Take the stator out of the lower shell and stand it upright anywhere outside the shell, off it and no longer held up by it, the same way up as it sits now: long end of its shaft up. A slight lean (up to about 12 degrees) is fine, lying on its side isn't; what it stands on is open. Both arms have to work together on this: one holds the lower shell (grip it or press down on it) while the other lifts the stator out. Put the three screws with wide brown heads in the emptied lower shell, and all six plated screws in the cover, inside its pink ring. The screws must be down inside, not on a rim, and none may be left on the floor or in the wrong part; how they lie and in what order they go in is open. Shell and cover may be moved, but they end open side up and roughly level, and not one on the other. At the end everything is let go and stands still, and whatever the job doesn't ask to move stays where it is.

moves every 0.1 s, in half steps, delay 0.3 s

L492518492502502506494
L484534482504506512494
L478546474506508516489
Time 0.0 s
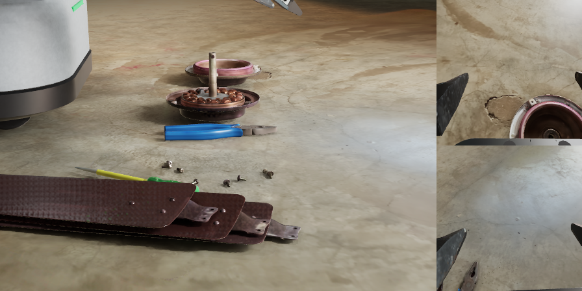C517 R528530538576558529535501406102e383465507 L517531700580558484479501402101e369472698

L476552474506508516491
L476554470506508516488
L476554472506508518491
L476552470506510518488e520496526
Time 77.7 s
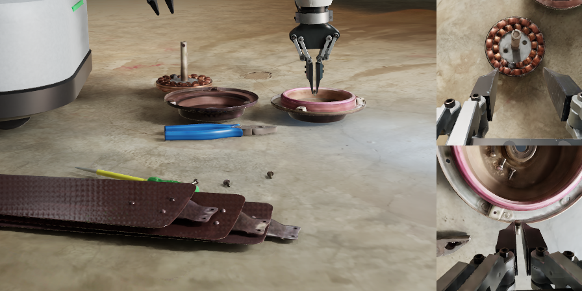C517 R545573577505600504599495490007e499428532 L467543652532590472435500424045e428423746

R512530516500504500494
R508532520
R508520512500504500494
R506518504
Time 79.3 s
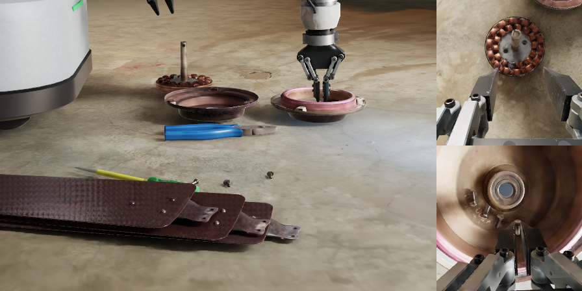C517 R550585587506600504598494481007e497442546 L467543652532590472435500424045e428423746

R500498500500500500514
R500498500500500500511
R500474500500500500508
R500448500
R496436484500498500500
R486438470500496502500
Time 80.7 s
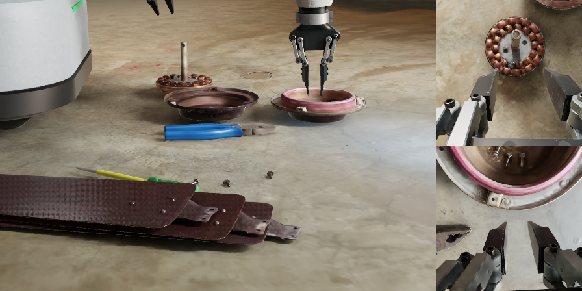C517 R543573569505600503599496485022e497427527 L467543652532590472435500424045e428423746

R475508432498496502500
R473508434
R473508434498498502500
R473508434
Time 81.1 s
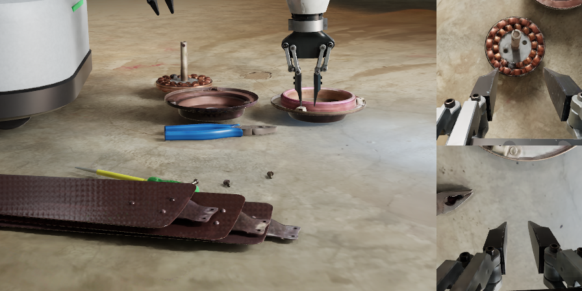C517 R538575556504600502599497487023e495425520 L467543652532590472435500424045e428423746

R475508436
R475508432500498500500
R473510434500496502500
R471510432
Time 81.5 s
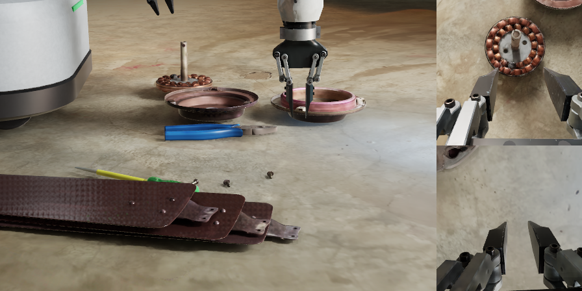C517 R533576543503600502599498489023e492424513 L467543652532590472435500424045e428423746

R473510432498498502500e473504466
R473510430e471506464
R473510436
R475510438498500500500
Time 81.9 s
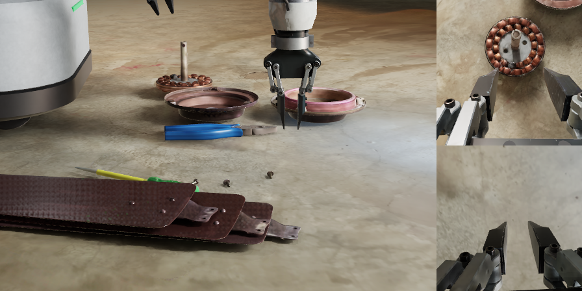C517 R528578529502600501600498492023e488423507 L467543652532590472435500424045e428423746

R485506458
R487510466500498502500
R489514466
R485516458
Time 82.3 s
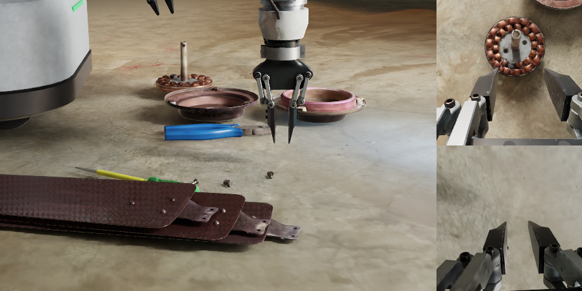C517 R523580517501600500600499492023e483424502 L467543652532590472435500424045e428423746

R488512468
R494510478
R494512482
R494512482498500500500
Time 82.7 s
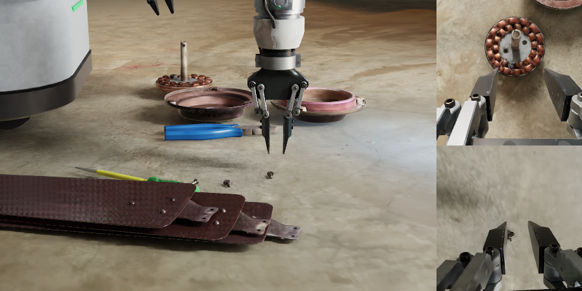C517 R520582511500600501600500494023e482425501 L467543652532590472435500424045e428423746

R494510484
R496510488
R496510490
R496510490
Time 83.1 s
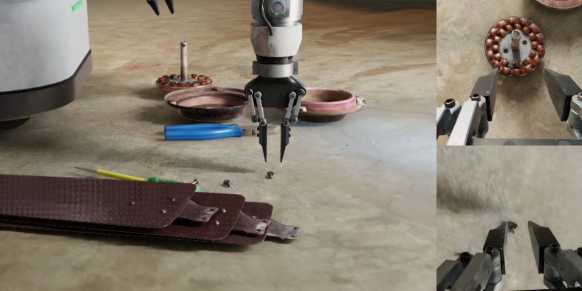C517 R519585507500600500600500494023e481427500 L467543652532590472435500424045e428423746

R498506494
hold
hold
hold
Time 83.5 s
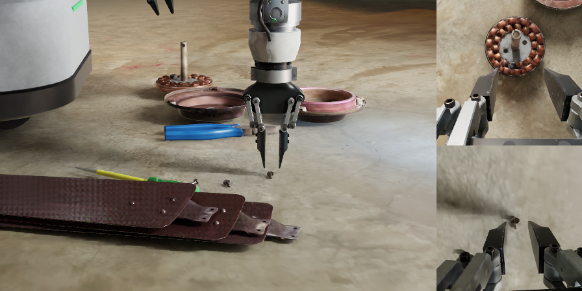C517 R518586505500600500600500494023e481428501 L467543652532590472435500424045e428423746

R500506500
R500512500
R500512502
R502510502500498500496
R502508502
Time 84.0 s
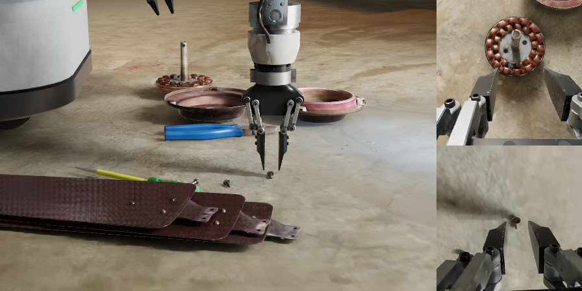C517 R518587505500600500600500494023e481429501 L467543652532590472435500424045e428423746

R502506500500500500494
hold
R502500500500500500495
hold
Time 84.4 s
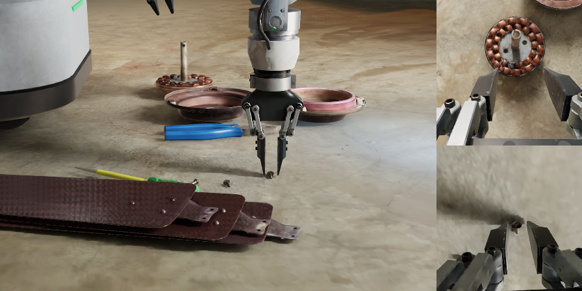C517 R518589505500600500600500495020e481431502 L467543652532590472435500424045e428423746

R500500502500500500484
R500500502500500500485
R500500502500500500492
R500500500500500500492
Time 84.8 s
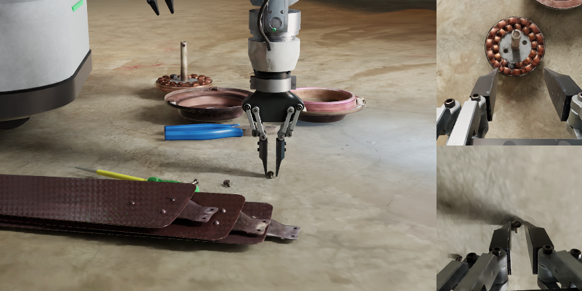C517 R518589505500600500600500495012e481431502 L467543652532590472435500424045e428423746

R500500500500500500492
hold
R498476506500504500492
R496452514500506500492
R493442540500508500492
R485444564502508500492
R481454578504506500492
